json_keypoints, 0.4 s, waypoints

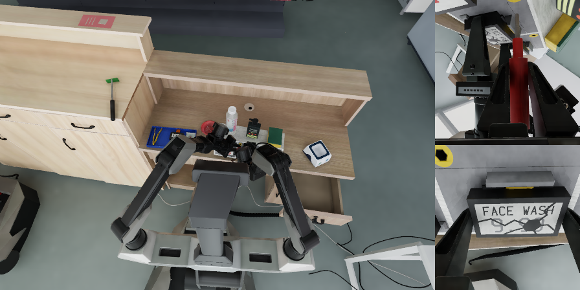R 428 -151 44, 76 -11 -64, -15 -99 0, 76. L 427 -90 119, 28 -72 -64, 55 -42 72, 15. Camera -152 -27 1104, 51 3 -86, 6 -100 -1
{"right": {"points": [337.0, -137.3, 120.1, 435.6, -103.7, 43.7, 421.1, -198.4, 43.4]}, "left": {"points": [392.7, -4.3, 195.5, 436.3, -97.9, 132.0, 416.9, -82.9, 106.4]}}

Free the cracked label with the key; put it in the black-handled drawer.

{"right": {"points": [336.9, -137.3, 120.1, 432.4, -124.0, 43.7, 424.2, -178.1, 43.5]}, "left": {"points": [395.4, -8.3, 186.9, 437.5, -98.0, 118.4, 426.7, -89.6, 103.8]}}
